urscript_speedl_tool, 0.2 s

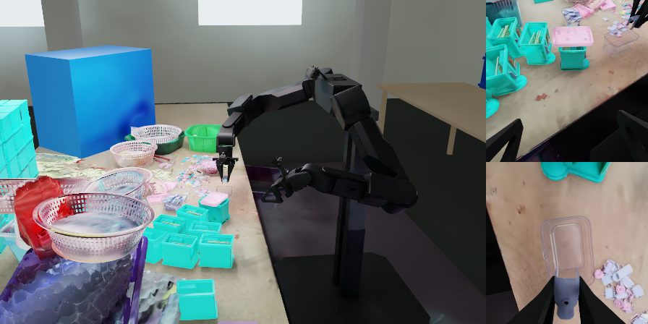R -75 728 1784, -2 96 -28, -99 1 10, 22. L 93 668 1498, -77 57 30, 37 0 93, 99. Camera 823, 0 34 94, 100 0 0

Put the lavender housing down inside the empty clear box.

speedl(in_tool([0.034, -0.002, 0.013, 0.06, 0.00, -0.18]), a=5) # right
rq_move(242) # right
speedl(in_tool([0.000, 0.000, 0.000, 0.00, 0.00, 0.00]), a=5) # left
rq_move(2) # left
